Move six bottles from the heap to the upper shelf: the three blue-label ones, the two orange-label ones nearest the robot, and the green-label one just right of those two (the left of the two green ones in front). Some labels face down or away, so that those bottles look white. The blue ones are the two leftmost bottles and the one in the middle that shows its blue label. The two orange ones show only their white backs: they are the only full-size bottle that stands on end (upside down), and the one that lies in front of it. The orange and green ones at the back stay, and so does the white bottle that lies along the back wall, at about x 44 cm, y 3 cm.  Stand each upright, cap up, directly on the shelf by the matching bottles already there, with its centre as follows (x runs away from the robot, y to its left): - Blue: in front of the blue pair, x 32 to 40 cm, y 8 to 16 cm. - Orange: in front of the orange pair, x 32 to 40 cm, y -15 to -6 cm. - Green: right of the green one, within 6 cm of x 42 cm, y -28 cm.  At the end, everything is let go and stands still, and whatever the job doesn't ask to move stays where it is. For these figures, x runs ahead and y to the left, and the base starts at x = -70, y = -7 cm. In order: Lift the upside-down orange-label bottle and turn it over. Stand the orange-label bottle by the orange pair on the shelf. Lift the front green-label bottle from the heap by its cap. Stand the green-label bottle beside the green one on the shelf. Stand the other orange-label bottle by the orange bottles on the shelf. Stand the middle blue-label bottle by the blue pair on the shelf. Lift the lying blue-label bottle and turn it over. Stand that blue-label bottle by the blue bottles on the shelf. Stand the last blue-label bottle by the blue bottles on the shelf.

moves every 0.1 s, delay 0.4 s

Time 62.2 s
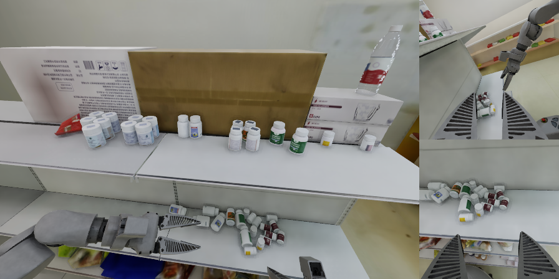C531 R570684326498574567600502500119e555594190 L491629324591538518502540408055e386573234 E500530

L489547554503496515500
L489544558502495516500
L490541561502495517500
L491539562501495518500
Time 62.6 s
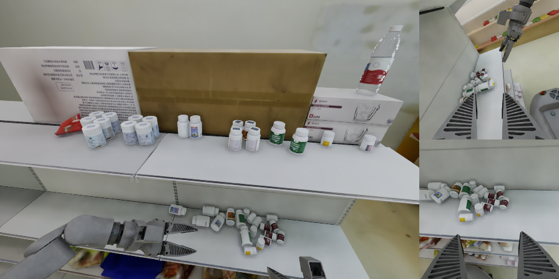C531 R570684326498574567600502500119e555594190 L487656337580555523497543410055e390580243 E500530

L491537563501493519500
L491535563500492519500
L493530555500492518500
L494524550500493517500
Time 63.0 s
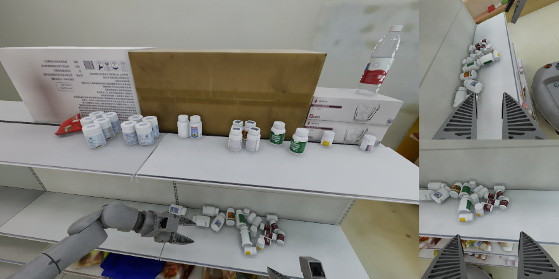C531 R570684326498574567600502500119e555594190 L482677357563573528492542410055e397586259 E500530

L496517536500494513500
L497510528501495510500
L499505514500498506500
L501499506
